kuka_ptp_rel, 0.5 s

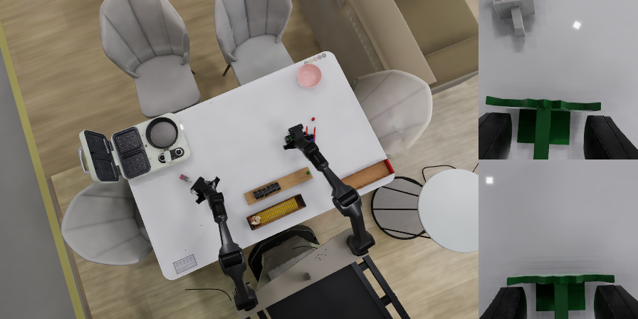R joints 7 135 -120 -7 47 12, 589 -234 43, 50 -1 -87, -1 -100 0, 36. L joints -7 131 -106 18 43 -43, 547 271 42, 45 20 -87, 40 -92 0, 37. Camera 401 135 1497, 13 -5 -99, -42 -91 -1

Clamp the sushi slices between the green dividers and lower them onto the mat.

R: PTP_REL {A1 0.02, A2 -0.03, A3 0.10, A4 -0.02, A5 -0.08, A6 0.03}
R: GRIP(35.9)
L: PTP_REL {A1 0.05, A2 -0.10, A3 0.25, A4 0.03, A5 -0.13, A6 -0.03}
L: GRIP(35.7)
